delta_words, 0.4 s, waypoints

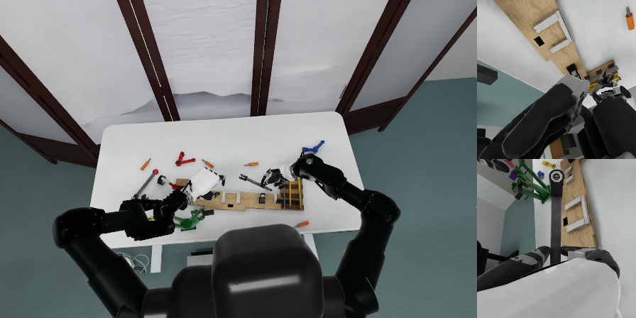R 86 1029 430, -82 46 -34, 7 68 73, 11, tips -18 143 184, -14 175 188, -25 143 149, -46 148 144, -68 151 138. L -67 970 387, 60 80 -8, 46 -27 84, 27, tips 44 118 189, 45 184 194, 49 130 149, 69 135 140, 89 138 130. Camera 1143, 0 88 47, 100 0 0

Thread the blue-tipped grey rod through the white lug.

R left 26 up 19 near 48 tipnear 10 tipleft 6 close 11t500500500i500500500 L right 15 up 38 near 22 tipaway 4 cw 7 tipright 2 open 6t500499500i500500500
